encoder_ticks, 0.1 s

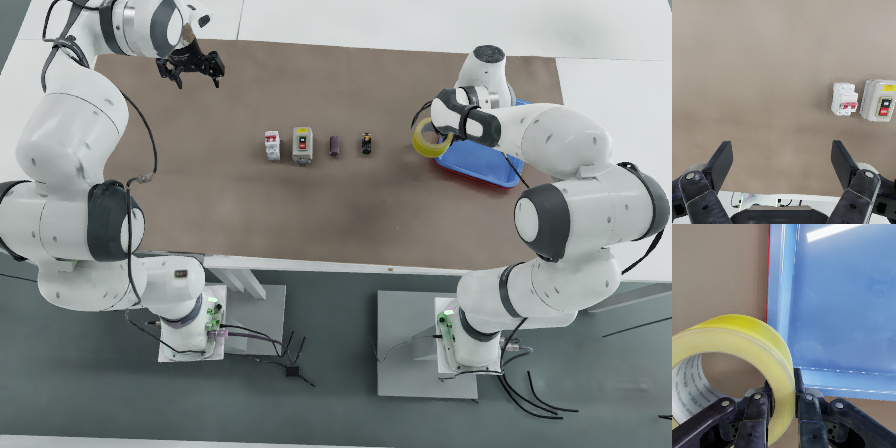R joints -6 -2 15 -132 0 131 25, 495 -329 93, -1 0 -100, -27 -96 0, 19. L joints 3 -12 -13 -114 -3 104 -10, 502 357 282, 0 0 -100, 9 -100 0, 89. Camera -183 -6 1142, 35 0 -94, 4 -100 2
1978,2025,2217,543,2049,3534,2329,19,2084,1913,1903,749,2011,3232,1933,89

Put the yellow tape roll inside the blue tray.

1954,2025,2191,549,2043,3541,2282,0,2084,1913,1903,749,2011,3232,1933,89
